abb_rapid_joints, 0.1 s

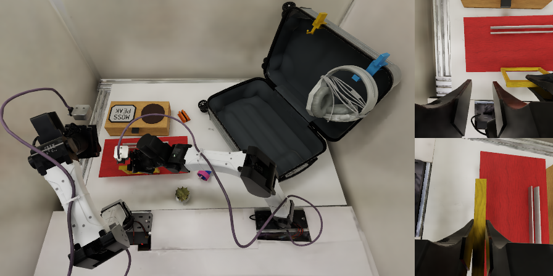R joints 70 120 98 -12 -13 -21, 171 256 157, 7 84 -54, 98 4 19, 14. L joints 30 55 76 -73 18 21, 192 369 278, 67 3 -74, 4 -100 -1, 29. Camera -180 5 950, 52 -2 -86, -2 -100 2
T_ROB_R: MoveAbsJ [70.3,119.7,97.9,-11.7,-12.5,-20.5], vmax, fine, tool0;
T_ROB_R: g_MoveTo 13.8;
T_ROB_L: MoveAbsJ [29.8,54.9,76.5,-72.8,17.6,21.5], vmax, fine, tool0;
T_ROB_L: g_MoveTo 29.1;

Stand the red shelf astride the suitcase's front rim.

T_ROB_R: MoveAbsJ [70.2,119.1,98.7,-13.1,-12.9,-20.5], vmax, fine, tool0;
T_ROB_R: g_MoveTo 0.0;
T_ROB_L: MoveAbsJ [29.0,55.9,76.8,-73.1,19.2,21.5], vmax, fine, tool0;
T_ROB_L: g_MoveTo 30.3;
